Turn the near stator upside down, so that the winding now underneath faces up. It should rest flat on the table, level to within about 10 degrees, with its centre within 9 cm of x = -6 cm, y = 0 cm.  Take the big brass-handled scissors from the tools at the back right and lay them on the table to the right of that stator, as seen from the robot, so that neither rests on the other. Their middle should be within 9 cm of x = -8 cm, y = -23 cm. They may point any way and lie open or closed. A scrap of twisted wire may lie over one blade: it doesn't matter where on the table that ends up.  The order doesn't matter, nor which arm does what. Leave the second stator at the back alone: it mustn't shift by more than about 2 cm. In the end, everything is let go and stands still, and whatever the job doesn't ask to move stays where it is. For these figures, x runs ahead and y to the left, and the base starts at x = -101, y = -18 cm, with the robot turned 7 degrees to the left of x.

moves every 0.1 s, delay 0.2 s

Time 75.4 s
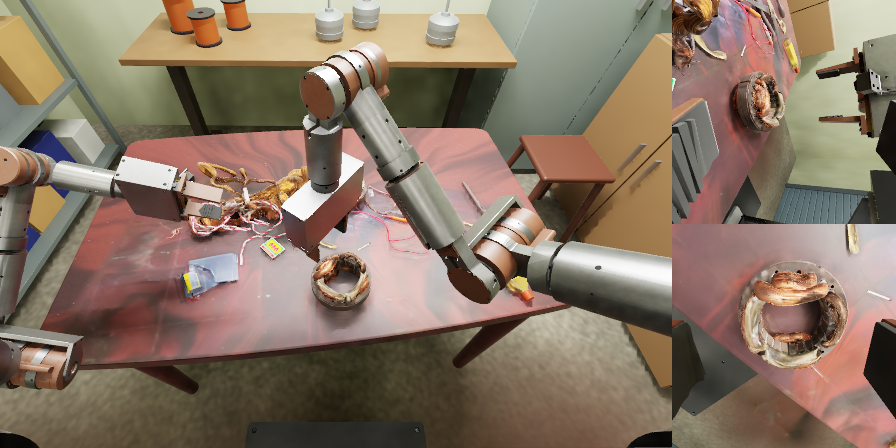C552 R496624332499600501561500579072e550599303 L446616350595532500531408474072e363634287 E500552

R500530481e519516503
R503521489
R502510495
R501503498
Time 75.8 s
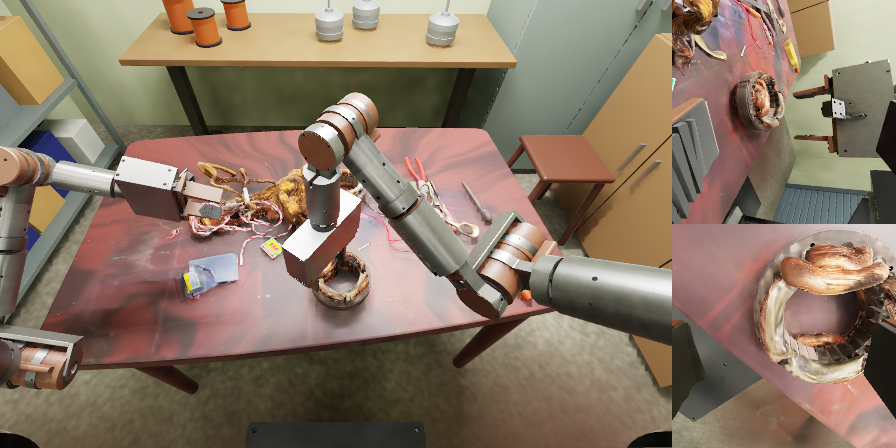C552 R496637324499600501561500579072e555607300 L446616350595532500531408474072e363634287 E500552

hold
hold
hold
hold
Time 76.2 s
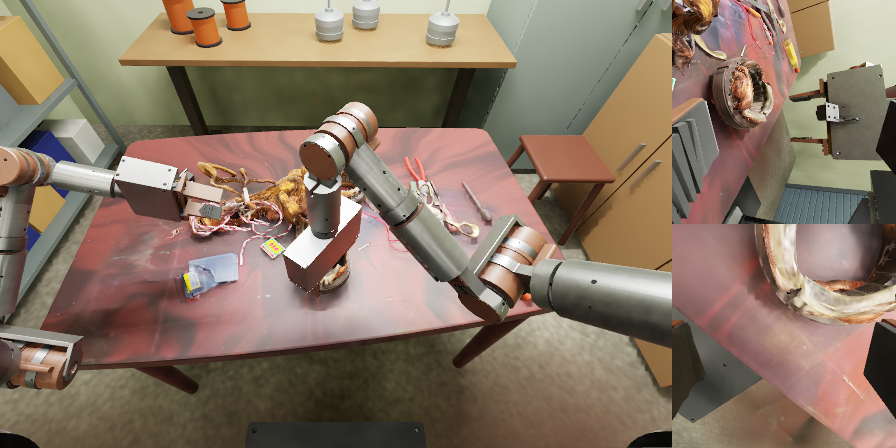C552 R496637324499600501561500579072e555608300 L446616350595532500531408474072e363634287 E500552

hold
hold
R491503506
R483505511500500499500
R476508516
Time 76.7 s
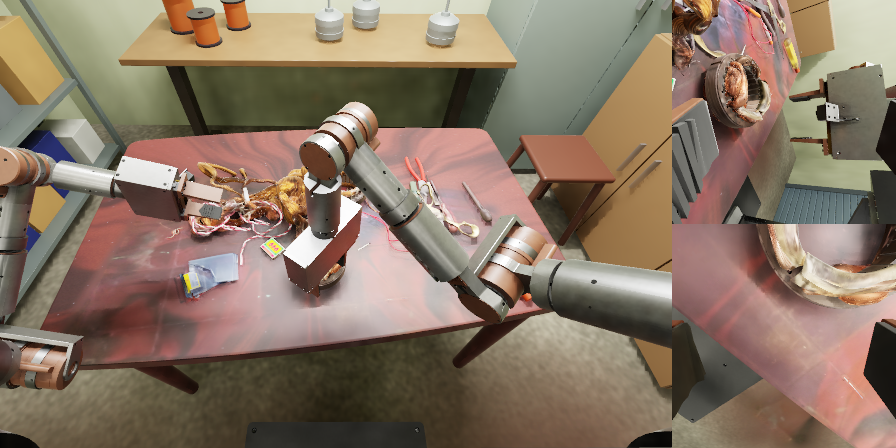C552 R495639325499600500561500579072e554606300 L446616350595532500531408474072e363634287 E500552

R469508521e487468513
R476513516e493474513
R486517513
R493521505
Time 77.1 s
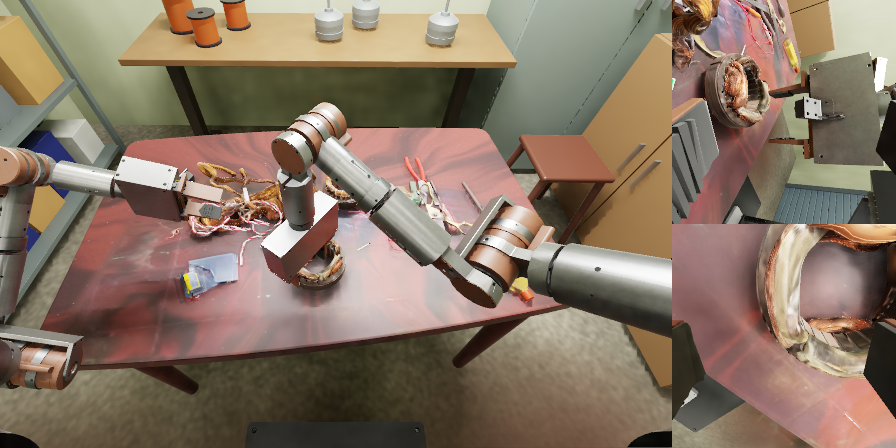C552 R485642332500600500561500579072e551600302 L446616350595532500531408474072e363634287 E500552

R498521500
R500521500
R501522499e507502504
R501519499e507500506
